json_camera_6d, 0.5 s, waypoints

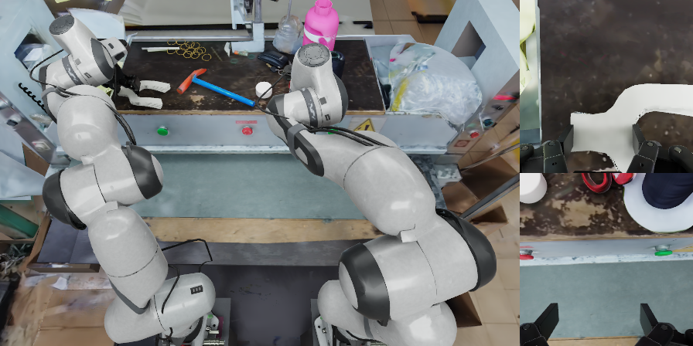R 130 -169 1003, 5 24 97, 100 2 -6, 88. L -471 -293 1122, 7 22 97, 99 8 -10, 64. Camera 1203, -2 -51 -86
{"right": {"position": [0.130, -0.169, 1.003], "rotation": [0.035, -0.971, 0.236, 0.998, 0.022, -0.056], "gripper": 0.088}, "left": {"position": [-0.471, -0.293, 1.122], "rotation": [0.103, -0.971, 0.215, 0.992, 0.084, -0.095], "gripper": 0.064}}

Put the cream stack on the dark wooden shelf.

{"right": {"position": [0.135, -0.161, 0.985], "rotation": [0.004, -0.973, 0.229, 1.000, -0.002, -0.025], "gripper": 0.088}, "left": {"position": [-0.482, -0.306, 1.151], "rotation": [0.082, -0.964, 0.254, 0.996, 0.069, -0.060], "gripper": 0.025}}
